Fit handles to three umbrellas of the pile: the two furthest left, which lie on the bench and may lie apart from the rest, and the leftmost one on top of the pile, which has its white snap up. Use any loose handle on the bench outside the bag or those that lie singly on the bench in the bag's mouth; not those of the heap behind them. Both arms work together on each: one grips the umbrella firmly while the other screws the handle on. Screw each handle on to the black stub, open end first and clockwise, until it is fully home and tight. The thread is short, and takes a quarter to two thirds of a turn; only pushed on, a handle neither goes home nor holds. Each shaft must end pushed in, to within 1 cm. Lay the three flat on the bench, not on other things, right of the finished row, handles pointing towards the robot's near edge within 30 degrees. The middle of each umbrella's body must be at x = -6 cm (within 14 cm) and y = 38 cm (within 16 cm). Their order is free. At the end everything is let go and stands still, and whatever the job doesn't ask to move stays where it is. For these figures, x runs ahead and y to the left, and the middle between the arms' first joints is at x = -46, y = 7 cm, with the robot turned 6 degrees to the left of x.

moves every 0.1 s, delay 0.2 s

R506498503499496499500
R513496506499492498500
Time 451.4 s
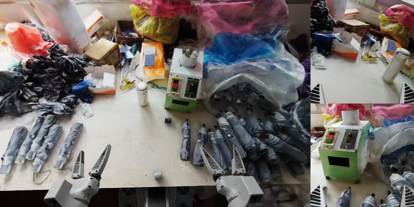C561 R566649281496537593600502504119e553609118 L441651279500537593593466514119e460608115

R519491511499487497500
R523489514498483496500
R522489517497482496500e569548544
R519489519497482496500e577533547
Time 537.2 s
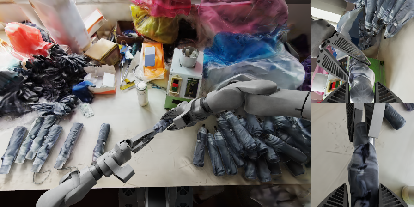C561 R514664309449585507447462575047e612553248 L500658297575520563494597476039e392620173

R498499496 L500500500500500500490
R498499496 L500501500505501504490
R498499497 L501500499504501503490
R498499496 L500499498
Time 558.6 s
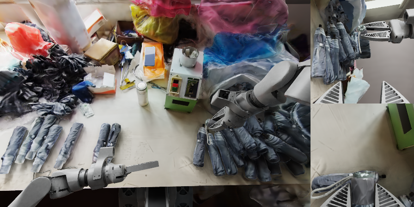C561 R563651301486599505536500593035e622553236 L507651264599503517505401488059e384608188

R483499485500491500490 L511498511498502497500
R478500480500489500490 L516502509496504496500
R474501475500487500490 L519503511496504495500
R482500484500491500490 L512500510498502497500
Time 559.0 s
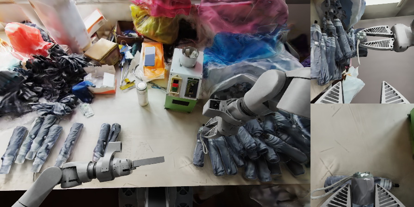C561 R555652292487599502523501597035e622552236 L513652267599499512500400494059e388615195

R482500484500492500490 L510500508498502498500
R481501481501491500490e496492503 L511502506498502498500
R481503480500490500490e496492503 L511501506498502497500
R485501485500492500490 L509501505498502498500
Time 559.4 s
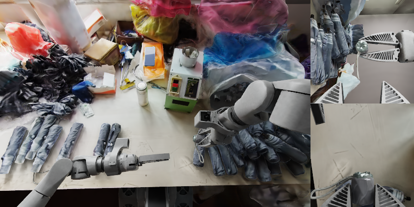C561 R548653284487599500510502599035e621551237 L518653270600496509496400497059e392620201

R489500490501494500490 L506501504
R490500492501495500490 L505502504499501499500
R491500492500496500490 L506503502498501499500e503498513
R492500493500496500490 L505502502498501499500e502497513
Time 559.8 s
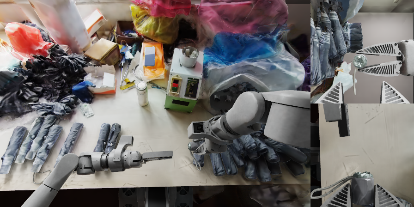C561 R543654279487599499502501600035e620549238 L521653271600493507493400499059e395622205

R493500495500497500490 L502499507
R494500496500497500490 L502499506500500499500
R495500496 L503500504
R495500496501498500490 L503501503499501499500
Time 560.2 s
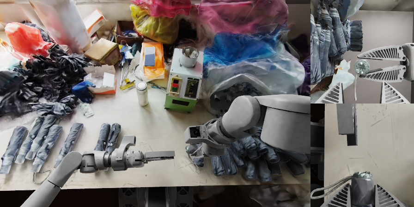C561 R541655276487599498498502600035e619548240 L523653272600492505492400500059e396622209

R495500497501498500490 L503502501
R497500497500498500490 L503502502
R498499499 L501502501e499496506
R498499499 L500502500e498495505
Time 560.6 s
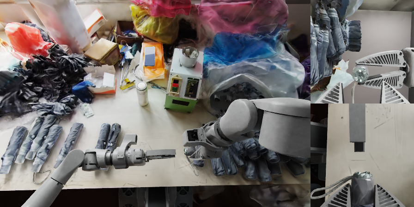C561 R540655275487599498496502600035e618548240 L524653273600491505491400501059e397623210

L498499504
L500498502
hold
hold
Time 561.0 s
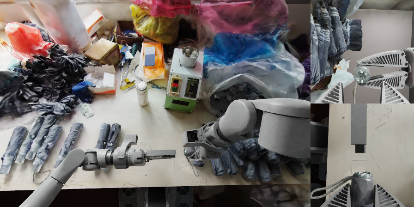C561 R539655274487599497495502600035e618548240 L524654272600492504492400501059e397622212

hold
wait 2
L511499500499500499500
L521498501500501498500
L529495502
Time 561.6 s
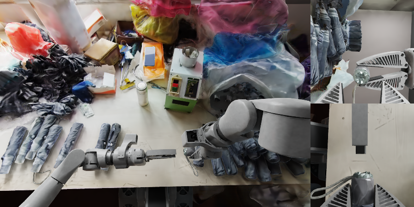C561 R539655274487599498495502600035e618548240 L525654273600491505491400502059e398623212

L532495504501500498500
L528494502
L522495502
L516496503
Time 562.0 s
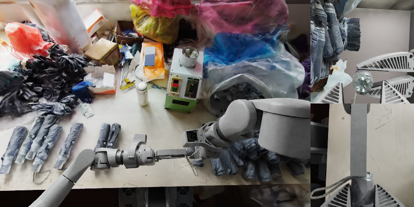C561 R539655274487599498495502600035e618548240 L537653273599489504489401502059e402627214

L513495502
L507496502500500500460
R497499500 L504496501500500500460
R497499500 L500500500501501501460
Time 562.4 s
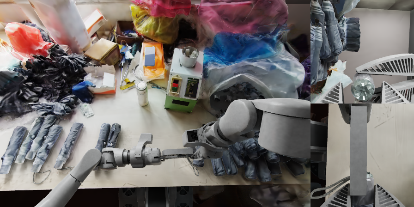C561 R540655274488599498495502600035e618548240 L541652274599488504488401502042e405628215

R496499499 L500499500501501500464
R496499499 L500499499501501500464
R496499498 L501500499501500500464
R496499498
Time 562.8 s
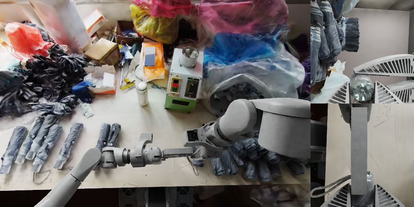C561 R540655275488599498495501600035e618548240 L541652274599489504489401502037e405628215

R496499498
R496499498
R496499498
R496499498500499501530
R496499498500499501530
R496499499500499501528
R499499500500500501505
hold
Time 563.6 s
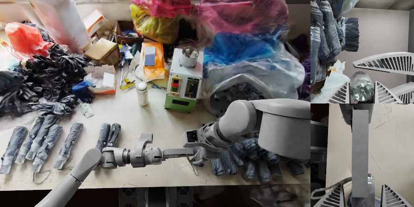C561 R539655274487599498494502600063e618548240 L541652274599488504488401502037e405628215

hold
hold
hold
hold
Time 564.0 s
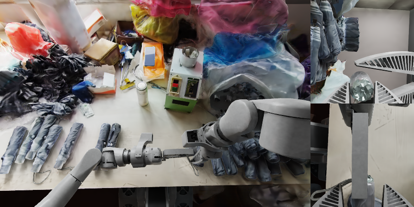C561 R539655274487599498495502600063e619548239 L541652274599489504489401501037e405629215

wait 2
R505489501
R510477501
R514468504
R516466506501502500500
R516465507501503500500
R510478506
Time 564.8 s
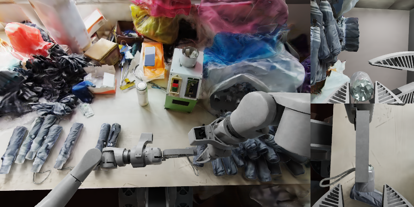C561 R545645274487599497495503600063e621545235 L541652274599489504489401501037e405629215

R514494511500509501500
R522505515499517501500
R525508518499521501500 L492499500498498501490
R523511515498521501500 L485499500497496502490
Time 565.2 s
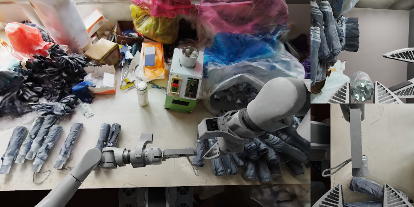C561 R551640278486599499506502600063e623545231 L541652274599489504489401501037e404628214

R521514513498520501500 L478502498496493503490
R519514513499520501500 L474503497495492503490
R516513511499521501500 L470504495494491503490
R515514509498521501500e501504500 L467504495493490504490
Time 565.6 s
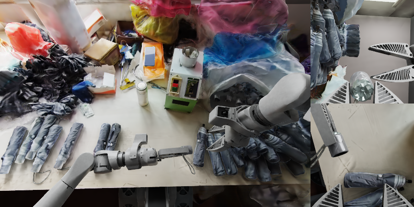C561 R558644285484599501534504594063e626550229 L534650275599492513491400504037e398625207

R515515508498520500500e500501499 L466505494492490505490
R513511513500519500500 L467507493492490505490
R512512510500520500500 L467507493493490504490e481474465
R511514507500520500500 L467507492492490504490e484472466
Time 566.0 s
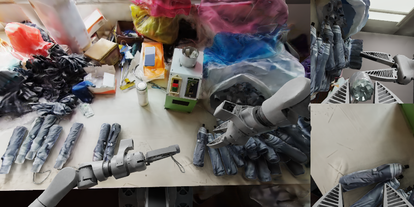C561 R563649289483598504558507581063e626553229 L520649275596498528495401510037e389616193

R510515506499520499500e501495496 L468508491491490504490
R507515506499520500500e500490496 L469509490492490504490
R505508514502519500500 L469509490492490504490
R504509512502519500500 L469508490491490503490
